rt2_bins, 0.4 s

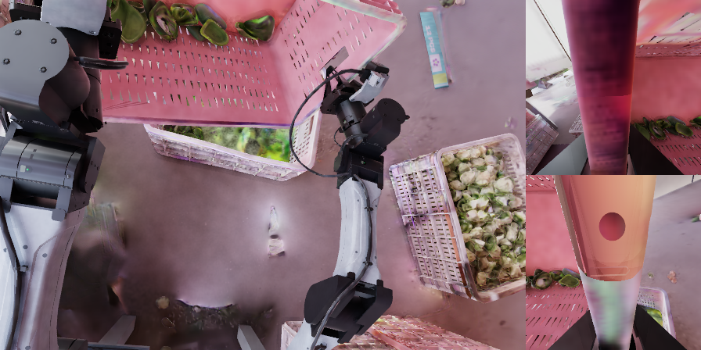R 687 -204 237, 91 34 -22, 26 -90 -34, 15. L 583 230 477, 96 28 -5, 25 -91 -32, 15. Camera 302 32 850, 21 -17 -96, 13 -97 20

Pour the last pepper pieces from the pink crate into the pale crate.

0 151 132 98 144 100 104 255 163 128 110 141 103 105 255
